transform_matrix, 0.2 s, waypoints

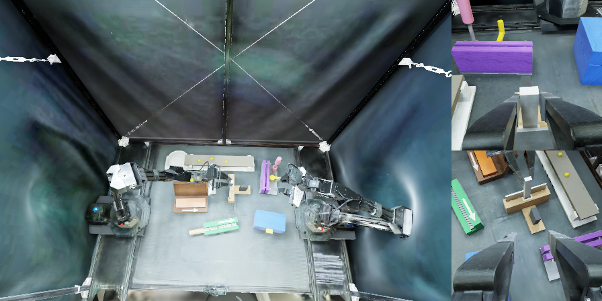R 85 -222 314, 26 73 -63, 95 -32 1, 29. L 153 -34 135, -1 -96 -28, -100 0 1, 17. Camera -218 -1 1239, 44 -1 -90, 2 -100 2
right matrix: 0.193 0.946 0.259 0.085 0.600 -0.323 0.732 -0.222 0.776 0.014 -0.630 0.314; gripper: 0.029
left matrix: 0.007 -1.000 -0.006 0.153 -0.278 0.004 -0.961 -0.034 0.961 0.008 -0.278 0.135; gripper: 0.017

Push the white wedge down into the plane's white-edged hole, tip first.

right matrix: 0.200 0.946 0.255 0.087 0.627 -0.323 0.709 -0.216 0.753 0.018 -0.658 0.301; gripper: 0.030
left matrix: 0.023 -1.000 -0.001 0.154 -0.290 -0.005 -0.957 -0.034 0.957 0.023 -0.290 0.130; gripper: 0.000
